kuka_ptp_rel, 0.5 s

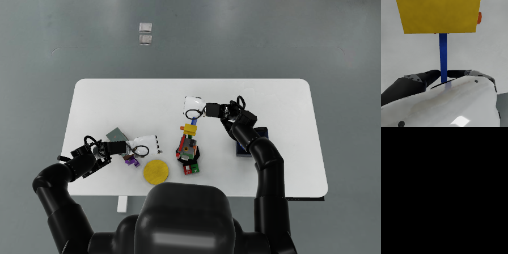R joints 83 -3 -21 33 -115 -11 29, 549 -52 131, 20 -4 -98, 28 96 1, 7, tips -20 121 198, -21 157 219, -32 110 174, -53 115 167, -72 125 156. L joints -62 30 13 -63 125 23 -23, 389 146 61, -9 -4 -99, 21 -98 2, 61, tips 29 101 189, 31 195 198, 39 126 149, 60 131 142, 82 135 135. Camera 15 -40 1221, 40 1 -92, -2 -100 -2

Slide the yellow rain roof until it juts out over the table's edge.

R: GRIP(0.0)
L: PTP_REL {A1 0.43, A2 -1.95, A3 0.73, A4 1.58, A5 2.16, A6 0.81, A7 1.03}
L: GRIP(58.1)
